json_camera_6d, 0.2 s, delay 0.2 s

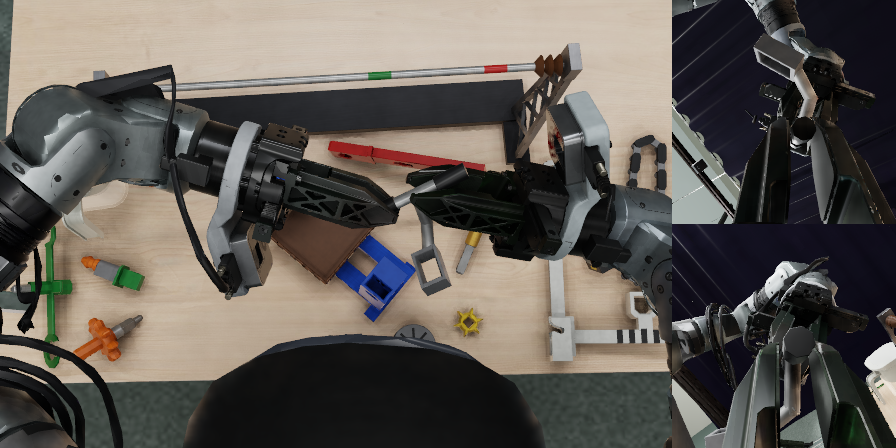R 59 -22 513, -95 -17 -25, -9 -64 76, 14. L 32 -11 518, 96 28 4, 8 -41 91, 11. Camera 821, 0 -18 -98
{"right": {"position": [0.059, -0.022, 0.513], "rotation": [0.289, -0.750, -0.595, -0.090, -0.640, 0.763], "gripper": 0.014}, "left": {"position": [0.032, -0.011, 0.518], "rotation": [-0.272, 0.868, 0.415, 0.081, -0.410, 0.909], "gripper": 0.011}}

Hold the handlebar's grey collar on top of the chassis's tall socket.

{"right": {"position": [0.064, -0.021, 0.513], "rotation": [0.289, -0.750, -0.596, -0.089, -0.640, 0.763], "gripper": 0.029}, "left": {"position": [0.032, -0.010, 0.518], "rotation": [-0.276, 0.868, 0.412, 0.083, -0.405, 0.910], "gripper": 0.000}}
